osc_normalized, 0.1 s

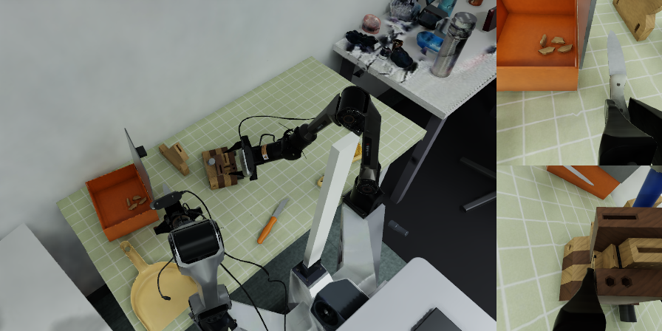R 347 -37 91, 64 56 -52, 75 -33 57, 64. L 310 208 70, 70 -18 -69, -21 -98 4, 18. Camera -321 443 1147, 47 -39 -79, -64 -77 0

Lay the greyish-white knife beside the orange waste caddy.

[0.000, 0.000, 0.000, 0.000, 0.000, 0.000, -0.05, 0.001, 0.005, -0.041, 0.009, -0.010, -0.001, 0.92]
